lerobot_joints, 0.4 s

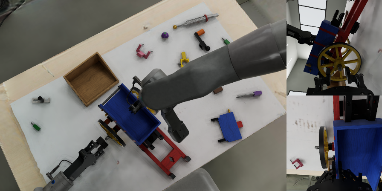R joints 102 25 -127 -99 -27 -20 46, 432 -68 131, 26 7 -96, -26 96 0, 5. L joints -39 35 93 -46 58 -45 66, 395 90 64, 26 -97 2, -22 -8 -97, 33. Camera 189 64 1038, 27 -16 -95, -51 -86 0
{"right_j1.pos": 101.8, "right_j2.pos": 25.5, "right_j3.pos": -126.5, "right_j4.pos": -99.3, "right_j5.pos": -26.9, "right_j6.pos": -19.9, "right_j7.pos": 45.7, "right_grip.pos": 7, "left_j1.pos": -39.1, "left_j2.pos": 34.5, "left_j3.pos": 93.3, "left_j4.pos": -45.5, "left_j5.pos": 57.9, "left_j6.pos": -44.5, "left_j7.pos": 65.8, "left_grip.pos": 47}

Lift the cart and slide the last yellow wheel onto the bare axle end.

{"right_j1.pos": 101.6, "right_j2.pos": 25.4, "right_j3.pos": -126.7, "right_j4.pos": -99.2, "right_j5.pos": -27.1, "right_j6.pos": -19.7, "right_j7.pos": 45.6, "right_grip.pos": 28, "left_j1.pos": -39.1, "left_j2.pos": 34.9, "left_j3.pos": 93.5, "left_j4.pos": -45.0, "left_j5.pos": 58.2, "left_j6.pos": -44.8, "left_j7.pos": 66.4, "left_grip.pos": 46}
